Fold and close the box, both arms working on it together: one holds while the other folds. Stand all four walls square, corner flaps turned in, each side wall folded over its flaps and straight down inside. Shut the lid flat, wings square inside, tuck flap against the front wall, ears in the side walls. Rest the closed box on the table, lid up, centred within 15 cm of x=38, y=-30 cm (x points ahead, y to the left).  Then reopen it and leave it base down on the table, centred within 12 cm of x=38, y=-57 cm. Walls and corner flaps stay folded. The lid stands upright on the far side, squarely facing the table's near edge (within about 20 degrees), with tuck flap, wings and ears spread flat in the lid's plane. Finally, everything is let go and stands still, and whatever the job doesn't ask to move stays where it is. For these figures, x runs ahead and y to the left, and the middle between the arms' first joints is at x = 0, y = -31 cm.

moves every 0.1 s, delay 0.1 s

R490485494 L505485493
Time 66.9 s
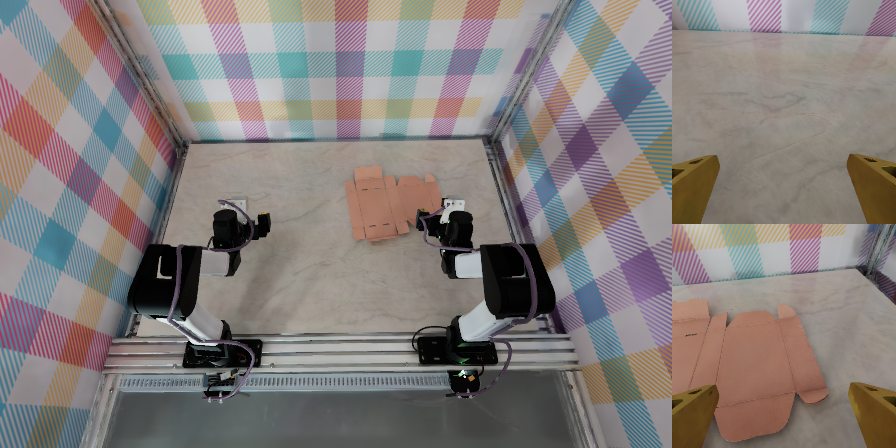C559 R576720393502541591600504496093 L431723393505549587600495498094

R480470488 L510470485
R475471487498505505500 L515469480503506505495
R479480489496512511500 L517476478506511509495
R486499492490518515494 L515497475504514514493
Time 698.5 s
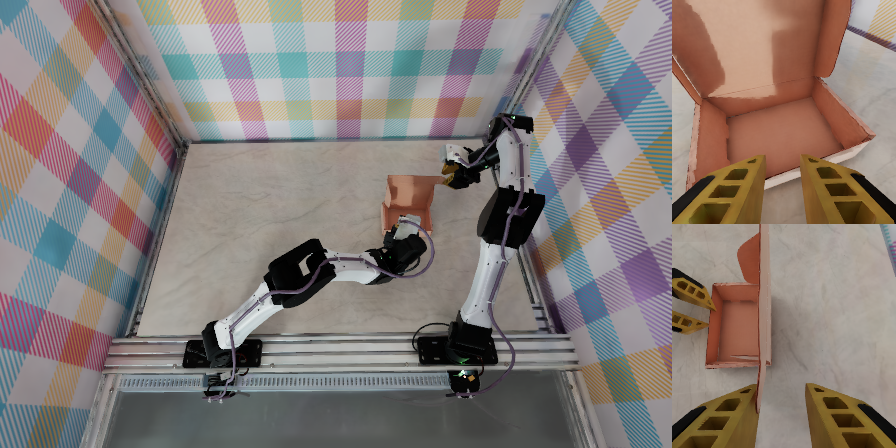C559 R577701408441580510505491599030 L552728383532541585594501465024

R509495490503498502500
R509494490503498503500
R508490493506498503500
R507487495507498503500
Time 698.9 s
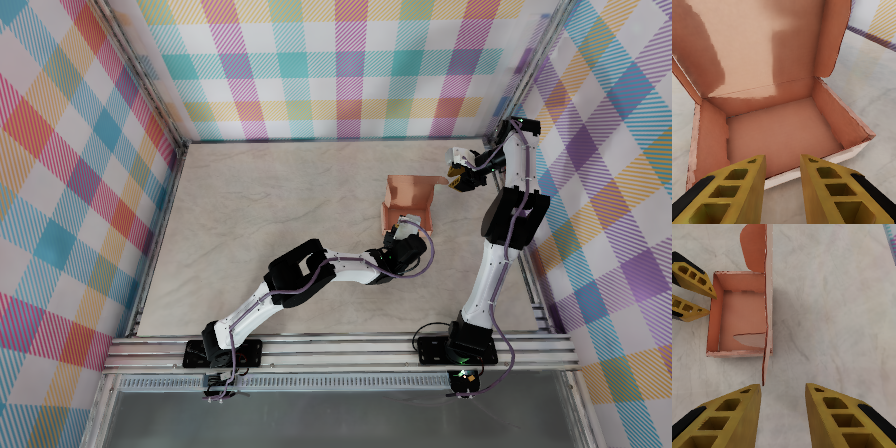C559 R583702406441580511505490599030 L552728383532541585594501465024

R506486492510500504500
R506484490513501504500
R508482491518502503500
R512476504526503501500
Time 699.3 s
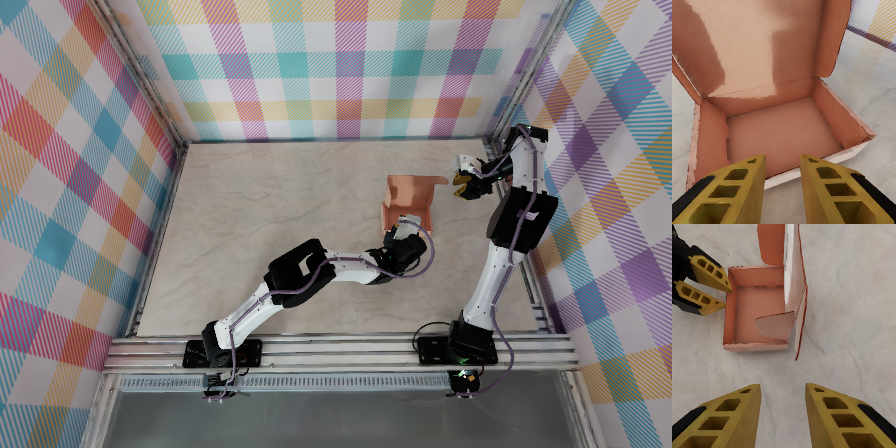C559 R585705397436577507507497600030 L552728383532541585594501465024

R509477514529507502500
R506482519527510503500
R502487520525513505500
R501487521523516506500
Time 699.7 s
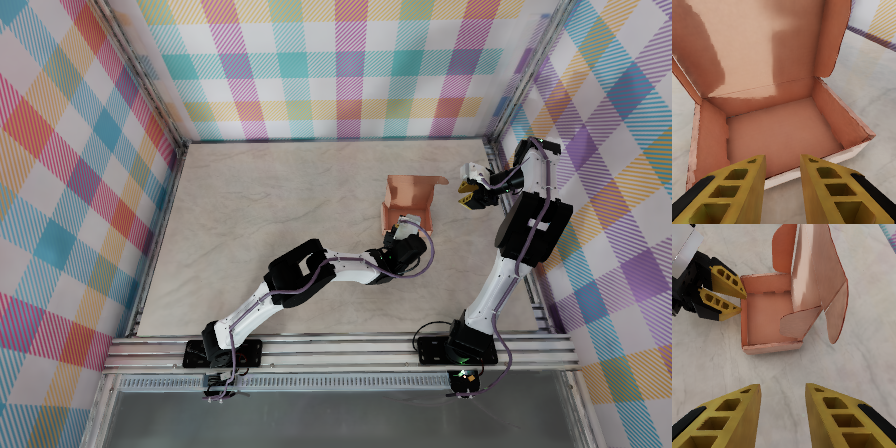C559 R586704392433572516517493598030 L552728383532541585594501465024

R502486521523518507500
R503483522523518507500
R502483522523518507500
R500484522522518506500
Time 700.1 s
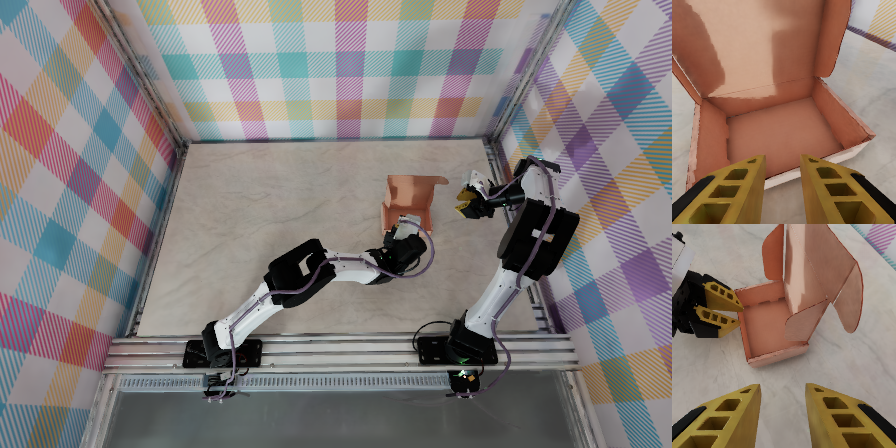C559 R584706389430566527533496594030 L552728383532541585594501465024

R498484521522518506500
R498483521522518506500
R499481522523518507500
R499480522523518507500
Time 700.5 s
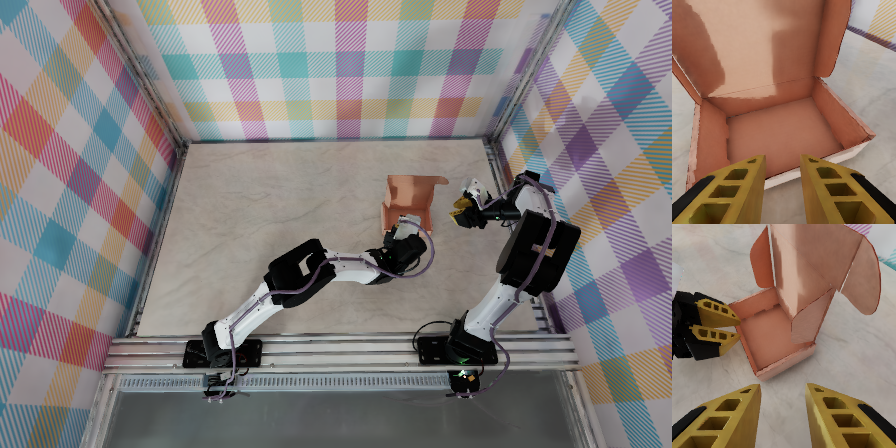C559 R581710385431560541553503585030 L552728383532541585594501465024

R498480523523518506500
R497478524524518506500
R496476525524518506500
R495474525525517506500
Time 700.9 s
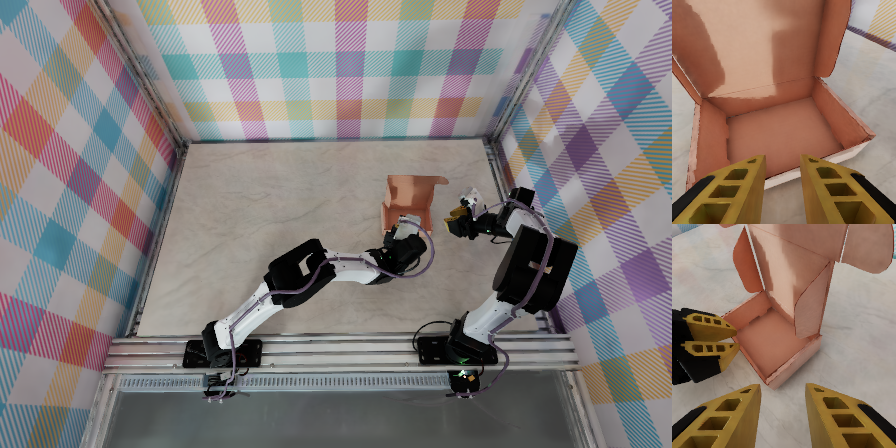C559 R579714382435555552567511573030 L552728383532541585594501465024

R493471525525516505500
R493470524525517505500
R494468526525518504500
R495467528526519503500
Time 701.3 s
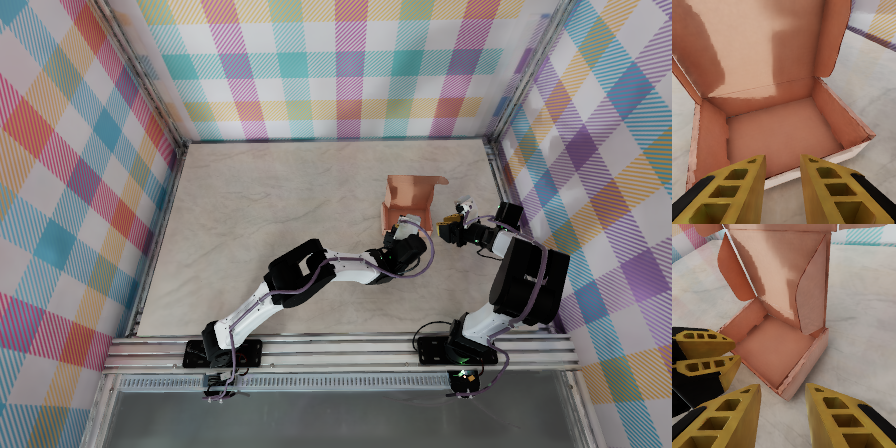C559 R574719381439549562577521560030 L552728383532541585594501465024

R496464529526519502500
R498461528527518502500
R500457527527516501500
R502455527527515500500
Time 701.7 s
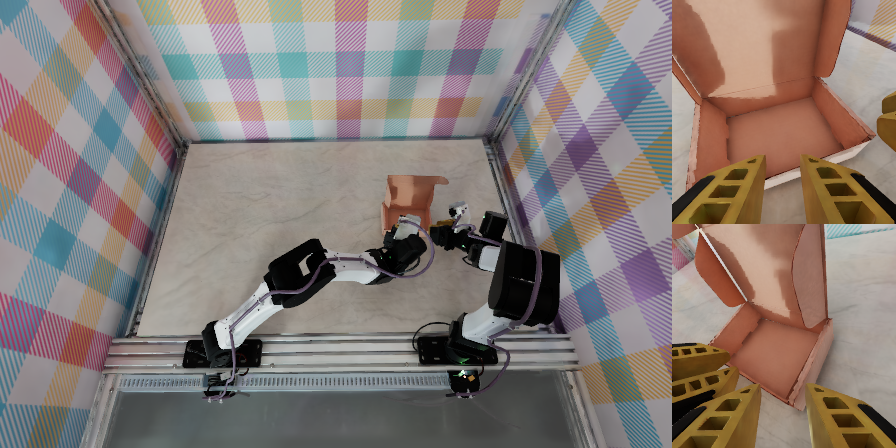C559 R570723382446547570584528546030 L552728383532541585594501465024

R501456525527514500500
R499459522526513501500
R499460519525511500500
R502458518524509499500
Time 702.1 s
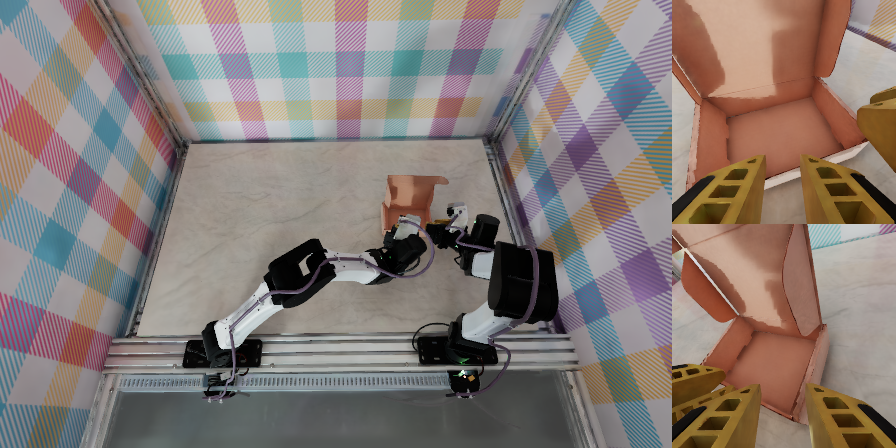C559 R568724384454544577588531535030 L552728383532541585594501465024

R504455518525506497500
R504455517525504496500
R502457515525502495500
R501458514524501495500
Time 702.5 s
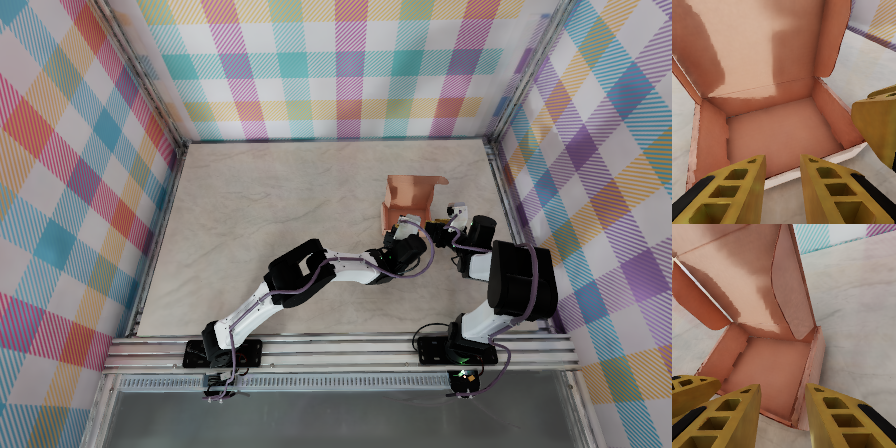C559 R569723385457542580590531531030 L552728383532541585594501465024

R501458514523501495500
R502458515523500496500
R503459515522500496500
R503461514521500496500
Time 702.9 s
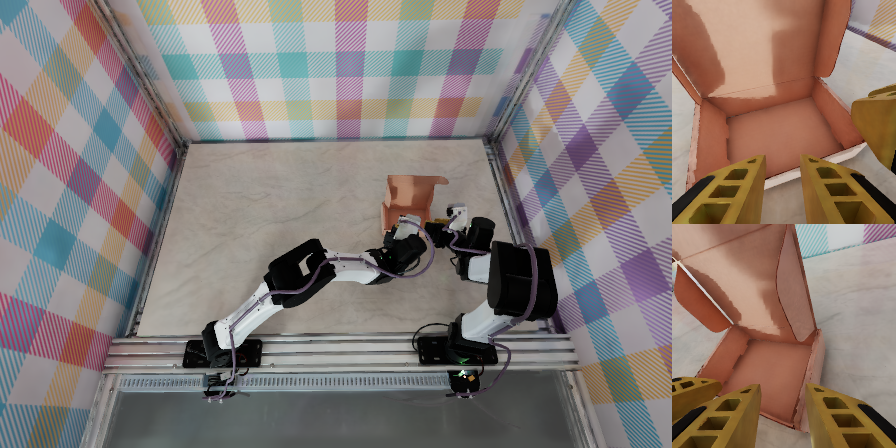C559 R569722385458540582590530532030 L552728383532541585594501465024

R502465512518500496500
R502469510516500496500
R502473509514500497500
R501480507511500498500
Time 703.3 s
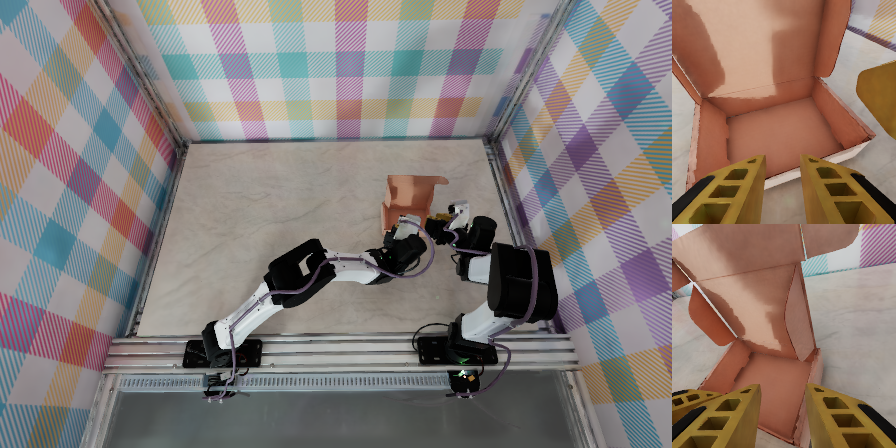C559 R569717387459533585591525534030 L552728383532541585594501465024

R501486505508499498500
R500490504506500499500
R500494502503500499500
R500498501
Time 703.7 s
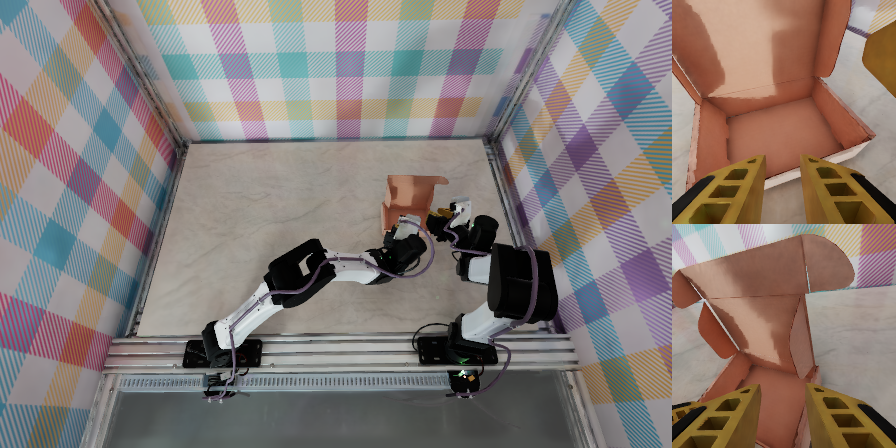C559 R569713389459527587591521536030 L552728383532541585594501465024

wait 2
R499508505496498498500
R500514510493497496500
R500520515490497494500
R500525519488496493500
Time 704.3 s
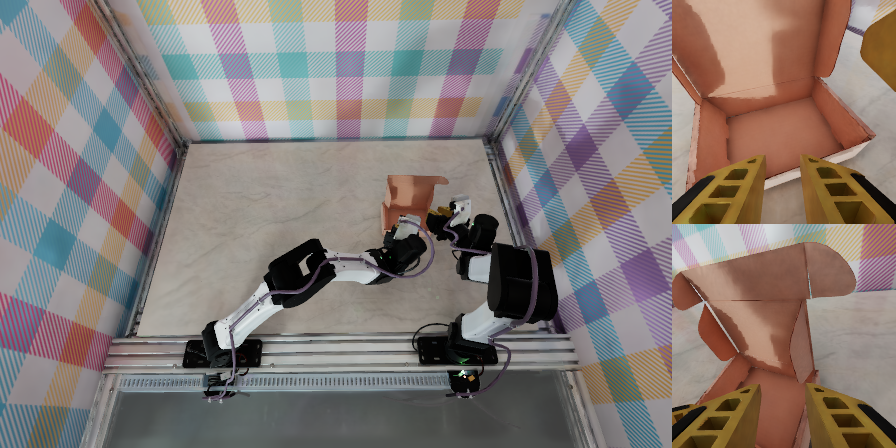C559 R569713391459528587591519537030 L552728383532541585594501465024

R500528517488497495500
R502527515490498496500
R503524514492499498500
R503519516494500498500
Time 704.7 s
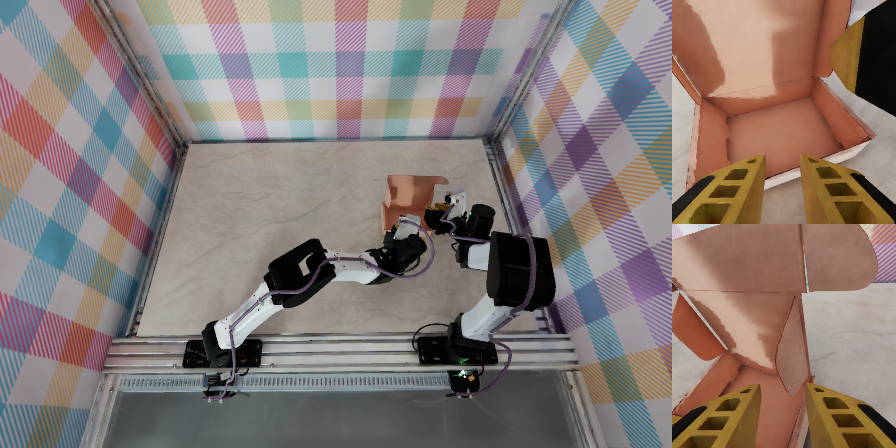C559 R569717395458535584591518538030 L552728383532541585594501465024

R506514513496500499500
R509511509497500499500
R512510506497500499500
R514508505497499499500
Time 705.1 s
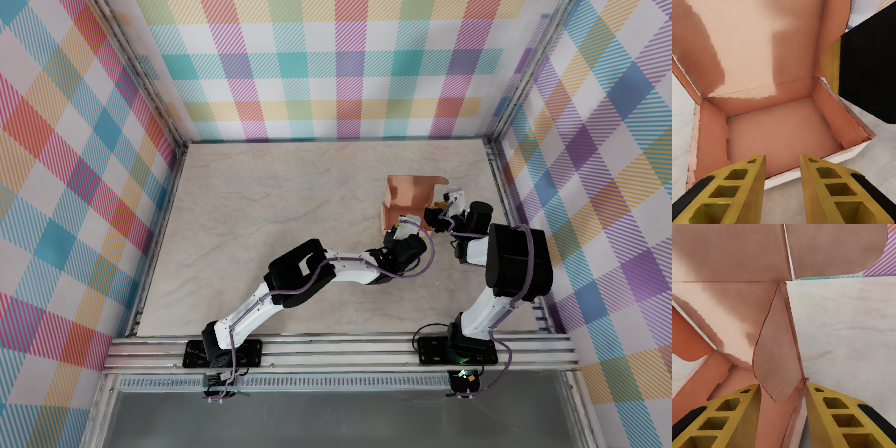C559 R570720398458537583591518538030 L552728383532541585594501465024

R515507505
R512508503497498500500
R509509501496497501500
R508510500495496502500
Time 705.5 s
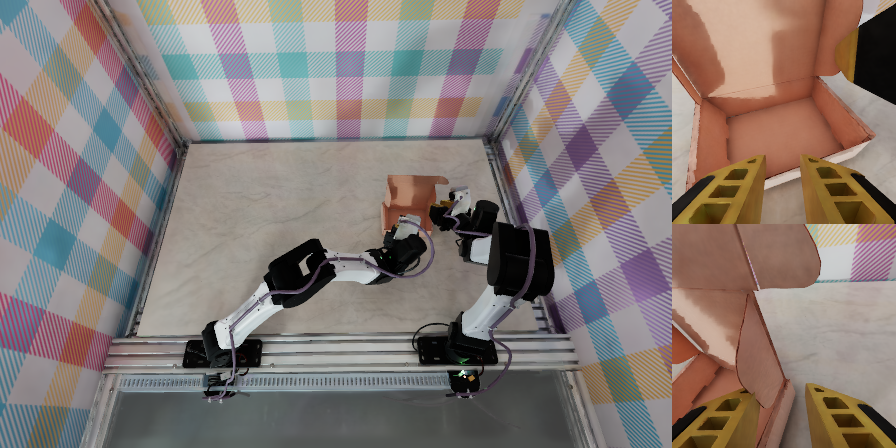C559 R574719399461536585592515536030 L552728383532541585594501465024

R509509502496497502500
R508509504496497502500
R507510504496496502500
R508510505496496502500
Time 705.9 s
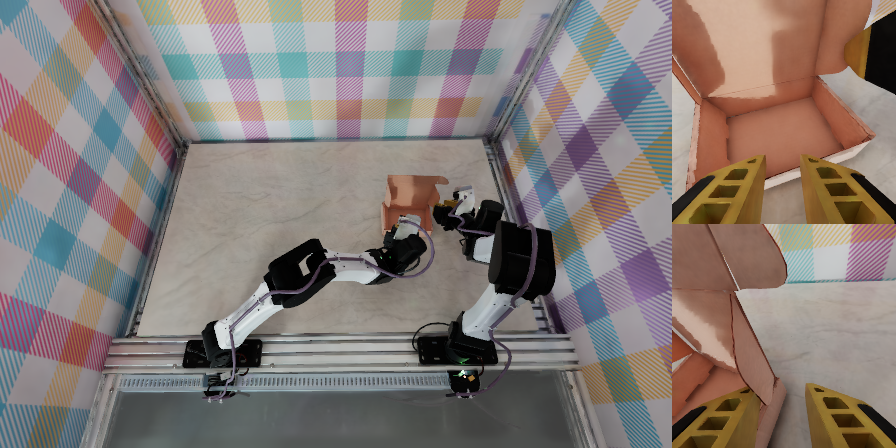C559 R577719399461536585592516536030 L552728383532541585594501465024

R508509505496497502500
R507510506495497502500
R505510506495497502500
R505510507495497502500
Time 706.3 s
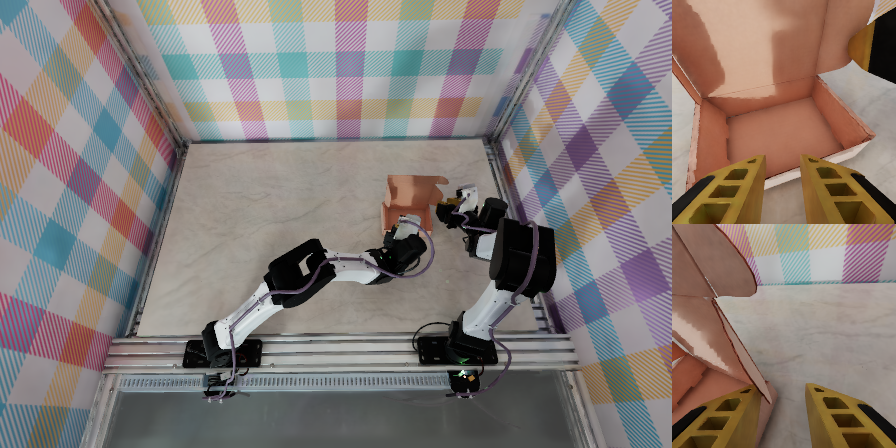C559 R580719402461536585592515536030 L552728383532541585594501465024

R504511504495497502500
R503511505495497502500
R503511506495497502500
R503510508496497502500
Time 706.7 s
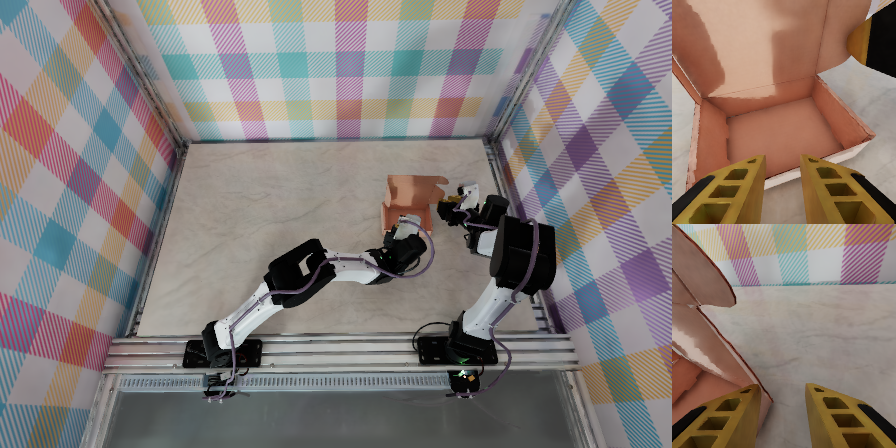C559 R581719403461536584592515536030 L552728383532541585594501465024

R503510508496497502500
R502510505496497502500
R501510503495497502500
R501510501495497502500
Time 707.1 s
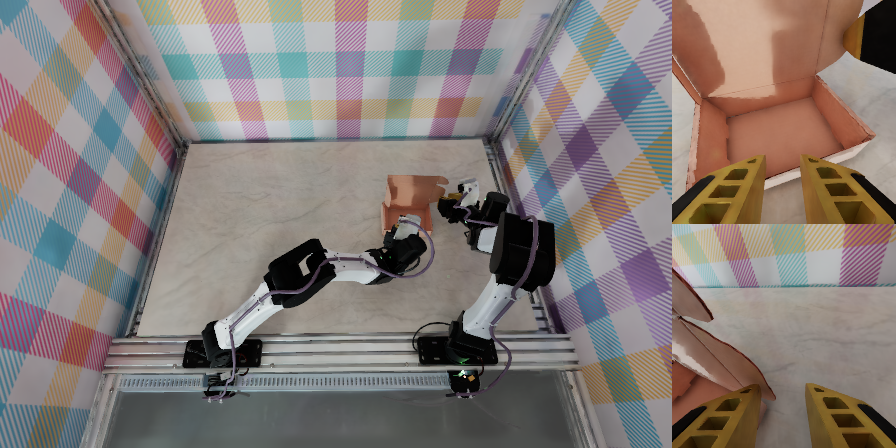C559 R582719405460536584592515537030 L552728383532541585594501465024

R501511501495497502500
R500510500496497502500
R501510500496498502500
R500509499496498502500
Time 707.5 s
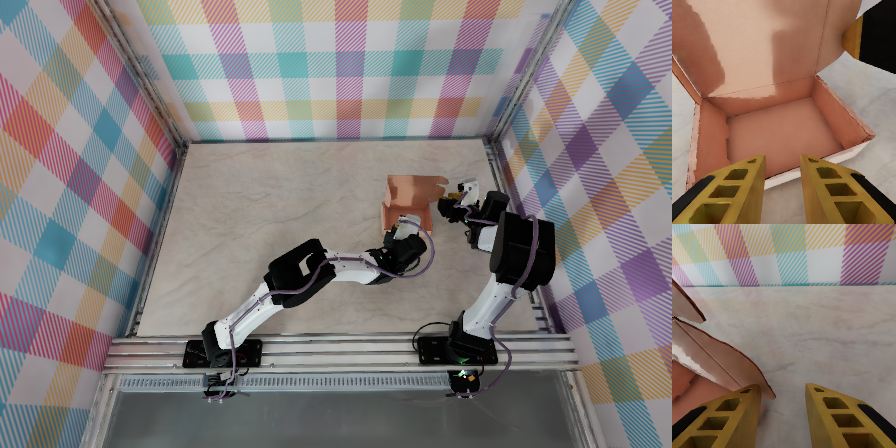C559 R582720406459537583591516537030 L552728383532541585594501465024

R500506499497499502500
R499503500
hold
hold
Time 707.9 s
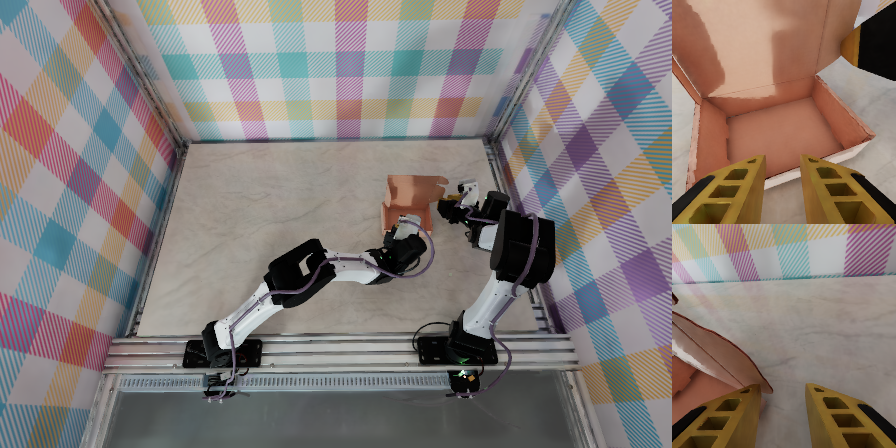C559 R582722406458539582591519538030 L552728383532541585594501465024

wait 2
R500492495
R499485489
R499471489
R499456490
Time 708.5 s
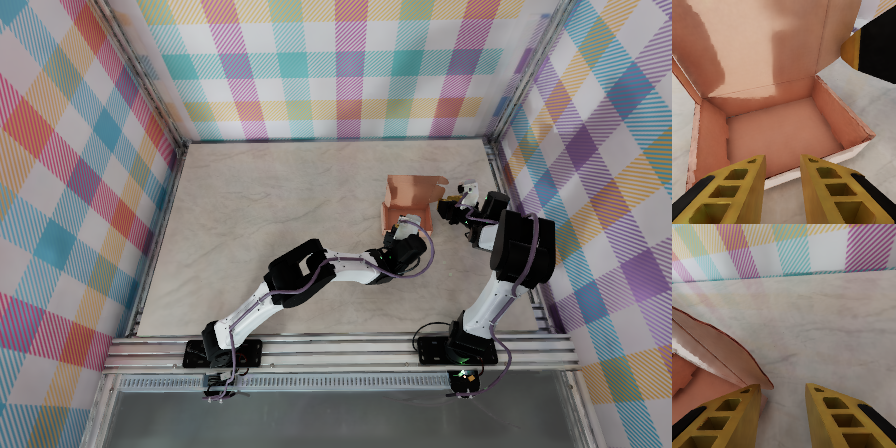C559 R582722405458540581591520537030 L552728383532541585594501465024

R498449492
R498449494
R499459498
R499469499
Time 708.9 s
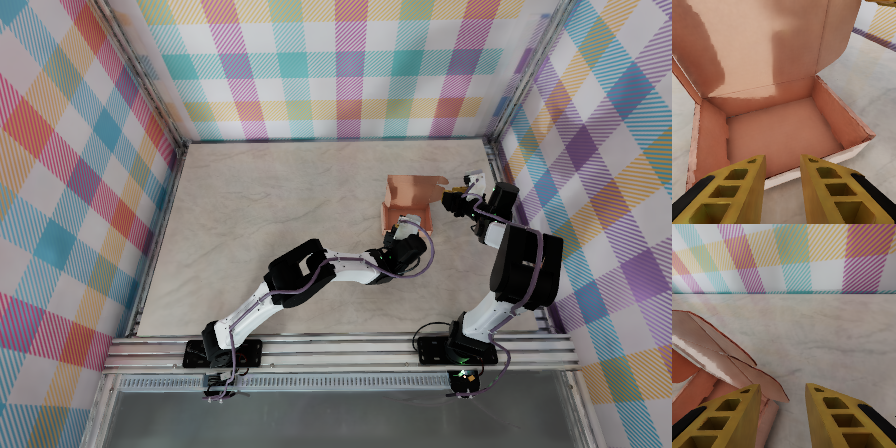C559 R582706404458538582591518538030 L552728383532541585594501465024

R499482500
R498489500
R498489501
R498489503
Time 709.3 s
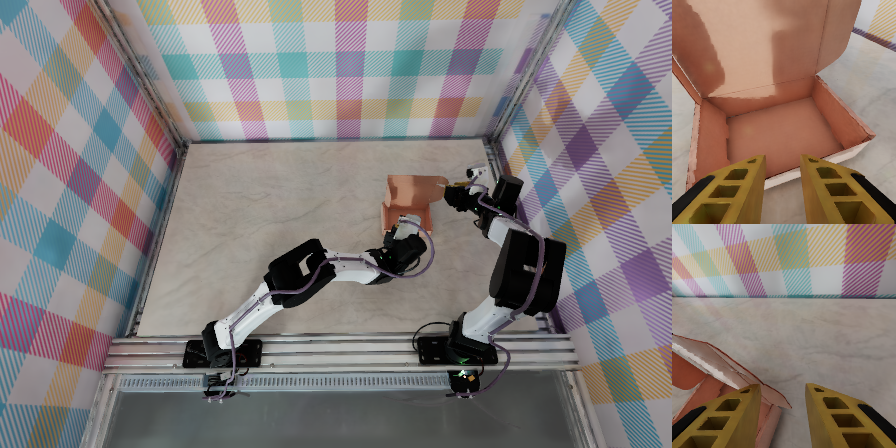C559 R582704405458540581591520537030 L552728383532541585594501465024

R499488503503500499500
R500490502
R500492501
R499492501
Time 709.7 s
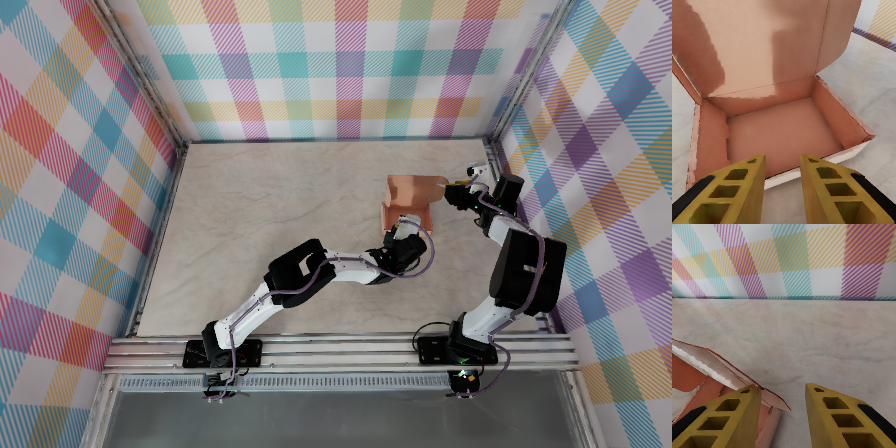C559 R582703405458540581591520537030 L552728383532541585594501465024

R498492501
R498492501
R499492501
R500492501
R500492501
R500493501
R500493500
R500494500
R500496500
hold
